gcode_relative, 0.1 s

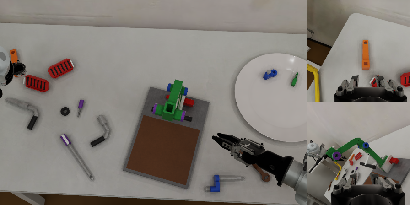R 451 -147 167, 47 84 -25, 52 -50 -69, 35. L 642 481 75, 40 20 -89, 42 -91 -1, 43. Camera 113 -1 1092, 42 3 -91, 8 -100 0

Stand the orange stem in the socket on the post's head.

T1 G91 G1 X-3.3 Y-6.7 Z5.2 A-2.6 B-2.7 C0.4 S36.5
T2 G91 G1 X0.0 Y0.5 Z0.1 A0.0 B0.0 C0.0 S43.2
